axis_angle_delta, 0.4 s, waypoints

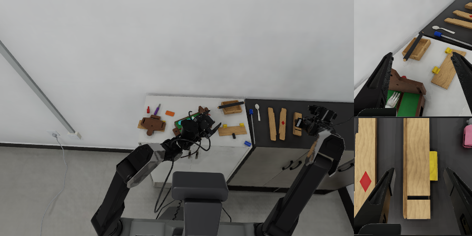R 506 -594 47, 68 -21 -70, -32 -95 -3, 59. L 410 -96 204, 72 -68 -12, -68 -67 -29, 69. Camera -84 50 927, 56 2 -83, 3 -100 0

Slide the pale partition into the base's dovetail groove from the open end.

right position: -3.2 1.2 0.4; rotation: 0.29 0.96 0.03 5.4; gripper: 6.0
left position: 0.0 0.0 0.0; rotation: 0.64 0.76 -0.07 0.1; gripper: 7.0
